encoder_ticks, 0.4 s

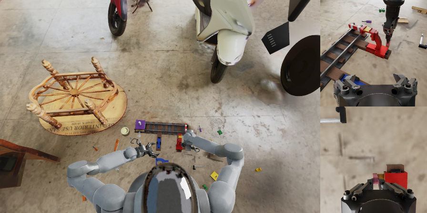R joints -6 57 -71 69 -51 28 -43, 412 -194 43, -1 0 -100, 6 100 0, 11. L joints 24 -39 58 -92 -41 8 8, 380 52 151, 30 -64 -70, -91 -42 0, 89. Camera 46 17 1541, 47 1 -88, 0 -100 -1
1976,2695,1235,2836,1463,2363,1553,11,2320,1610,2710,998,1579,2143,2136,89

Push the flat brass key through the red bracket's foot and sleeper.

1977,2709,1238,2835,1471,2359,1545,0,2320,1610,2710,998,1579,2143,2136,89
